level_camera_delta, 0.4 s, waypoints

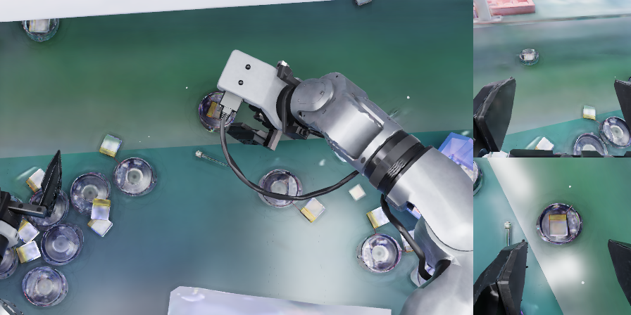R 7 886 265, -55 80 24, 40 0 92, 63. L -242 804 185, 20 30 93, 98 -5 -19, 80. Camera 952, 0 98 22, 100 0 0

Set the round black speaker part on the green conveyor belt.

R497498500500501501501 L500500500
